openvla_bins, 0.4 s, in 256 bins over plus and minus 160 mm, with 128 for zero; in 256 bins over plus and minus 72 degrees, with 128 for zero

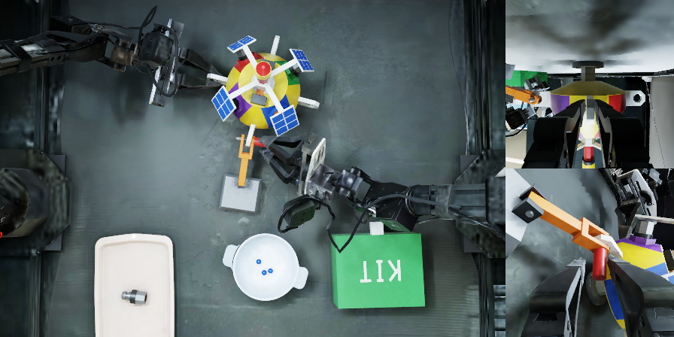R 23 -41 847, -86 -41 31, 0 -60 -80, 21. L -70 -166 861, 93 24 26, 23 -97 7, 8. Camera 907, -1 -8 -100

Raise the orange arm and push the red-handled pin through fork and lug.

133 133 125 128 128 128 87 128 128 128 128 128 128 0
